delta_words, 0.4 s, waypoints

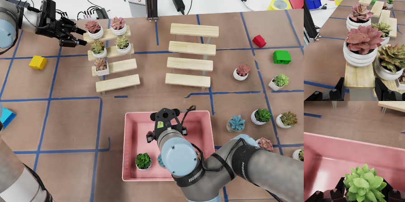R 14 727 205, -9 88 46, 98 0 19, 58. L -309 625 574, 75 64 14, 19 0 -98, 51. Camera 802, -4 91 41, 100 4 0

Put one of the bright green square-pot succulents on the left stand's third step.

R left 24 up 88 away 42 tipaway 0 close 40 L right 0 close 40
